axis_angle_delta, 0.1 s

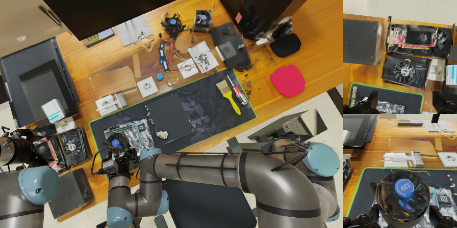R 346 258 90, 71 -8 -70, -7 -100 4, 81. L 436 459 237, 0 0 -100, 99 12 0, 88. Camera 269 46 895, 15 -7 -99, -42 -91 0

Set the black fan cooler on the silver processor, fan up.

right position: 0.0 -0.1 -0.3; rotation: -0.89 -0.09 0.45 0.3; gripper: 4.1
left position: 0.0 0.0 0.0
